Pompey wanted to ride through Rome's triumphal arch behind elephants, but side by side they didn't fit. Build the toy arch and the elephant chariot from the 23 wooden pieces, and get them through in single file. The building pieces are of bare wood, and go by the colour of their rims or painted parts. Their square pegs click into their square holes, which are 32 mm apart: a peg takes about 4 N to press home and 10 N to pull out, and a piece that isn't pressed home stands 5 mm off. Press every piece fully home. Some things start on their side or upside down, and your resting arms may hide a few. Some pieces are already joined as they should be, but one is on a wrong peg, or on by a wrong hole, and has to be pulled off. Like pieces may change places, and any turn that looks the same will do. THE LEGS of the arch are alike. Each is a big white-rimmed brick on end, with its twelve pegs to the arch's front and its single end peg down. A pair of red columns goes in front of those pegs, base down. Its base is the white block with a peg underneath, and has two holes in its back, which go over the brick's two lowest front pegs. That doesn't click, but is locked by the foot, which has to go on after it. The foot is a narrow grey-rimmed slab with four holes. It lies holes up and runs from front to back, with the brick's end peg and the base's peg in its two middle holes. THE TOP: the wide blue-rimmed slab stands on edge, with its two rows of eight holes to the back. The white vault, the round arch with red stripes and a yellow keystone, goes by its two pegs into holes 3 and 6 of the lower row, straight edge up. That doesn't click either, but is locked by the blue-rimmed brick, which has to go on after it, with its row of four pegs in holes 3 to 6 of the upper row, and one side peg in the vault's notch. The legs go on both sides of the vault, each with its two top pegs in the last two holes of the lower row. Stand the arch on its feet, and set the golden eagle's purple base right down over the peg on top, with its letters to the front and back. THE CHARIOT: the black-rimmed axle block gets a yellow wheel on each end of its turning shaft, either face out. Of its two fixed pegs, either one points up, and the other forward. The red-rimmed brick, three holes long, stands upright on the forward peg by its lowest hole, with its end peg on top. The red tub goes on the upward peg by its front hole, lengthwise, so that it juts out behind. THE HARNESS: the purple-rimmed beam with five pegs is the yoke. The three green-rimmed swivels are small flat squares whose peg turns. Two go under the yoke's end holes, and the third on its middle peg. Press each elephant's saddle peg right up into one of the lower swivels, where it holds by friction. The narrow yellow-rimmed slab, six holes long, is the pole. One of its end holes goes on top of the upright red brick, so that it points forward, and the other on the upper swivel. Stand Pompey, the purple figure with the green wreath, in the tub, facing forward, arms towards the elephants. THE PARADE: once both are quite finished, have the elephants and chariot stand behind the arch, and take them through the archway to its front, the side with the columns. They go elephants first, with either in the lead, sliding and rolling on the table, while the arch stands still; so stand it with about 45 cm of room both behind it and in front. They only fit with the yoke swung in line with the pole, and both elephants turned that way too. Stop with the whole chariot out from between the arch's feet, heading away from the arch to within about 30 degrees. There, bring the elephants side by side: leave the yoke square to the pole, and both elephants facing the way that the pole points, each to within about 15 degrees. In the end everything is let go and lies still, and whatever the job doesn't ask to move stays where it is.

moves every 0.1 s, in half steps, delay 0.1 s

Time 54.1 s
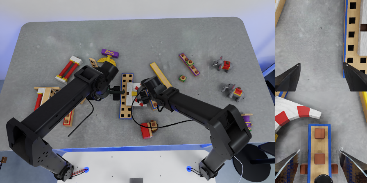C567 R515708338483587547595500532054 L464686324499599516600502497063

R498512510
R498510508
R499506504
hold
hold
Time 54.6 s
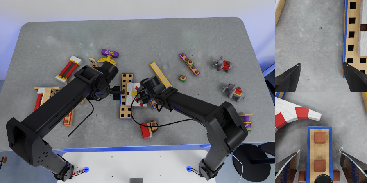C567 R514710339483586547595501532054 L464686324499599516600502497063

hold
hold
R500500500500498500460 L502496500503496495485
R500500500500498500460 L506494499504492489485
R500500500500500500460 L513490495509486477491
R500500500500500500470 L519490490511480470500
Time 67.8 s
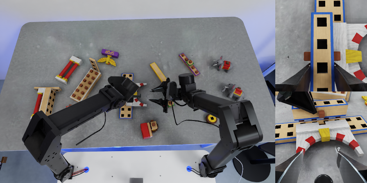C567 R513698330410541514517503599046 L481700333500587549600501498031

L500516500
L500512498
L503508497
L503508497
L501508496
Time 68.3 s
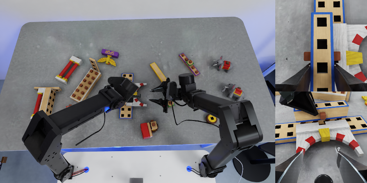C567 R513698330410541514517503599046 L481701333501586550600500498031

L501506496
L501506496
hold
hold
hold
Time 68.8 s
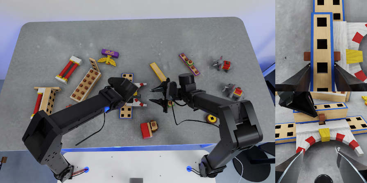C567 R513698330410541514517503599046 L481702333502587550600500497031

hold
L500504500
L498508500
L498508500
L498510500
L498512500
L498514500
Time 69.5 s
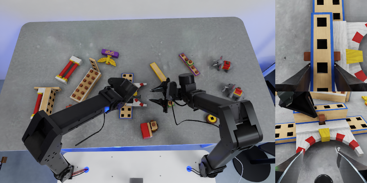C567 R513698330410541514517503599046 L481702333502587550600499497031

L498516500
L500518500
L500516500
L498516500
L498516500
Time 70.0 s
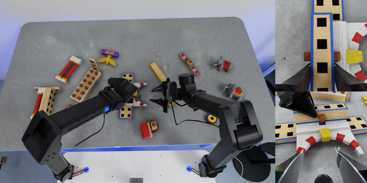C567 R513698330410541514517503599046 L481702333502586551600499497031

L498516500
L498516500
L498516500
L498516500
L498516500
L498516500
L498516500
L498516500
L498516500
L498516500
L498512498
L498506498
L498502500
L498498498
L497500497
L497502497
hold
hold
L497502497
L497502497
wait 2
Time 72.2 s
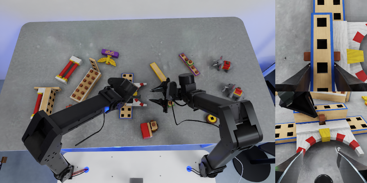C567 R513698330410541514517503599046 L481702333502587550600500497031

L503496503
L503496503
L503496503
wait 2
L501496504504500499490
L501494504
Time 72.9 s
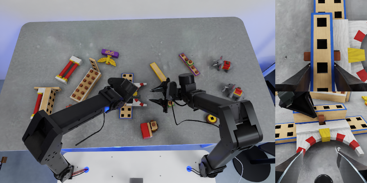C567 R513698330410541514517503599046 L481702333501587549600500497031

L501496504
hold
L498498502
hold
L498498502
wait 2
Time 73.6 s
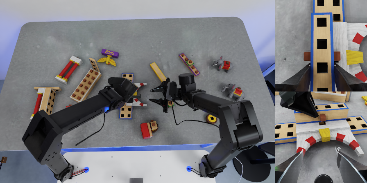C567 R513698330410541514517503599046 L481702333502586550600499497031

hold
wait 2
L500502500
L498506500
L498510500
L500510500
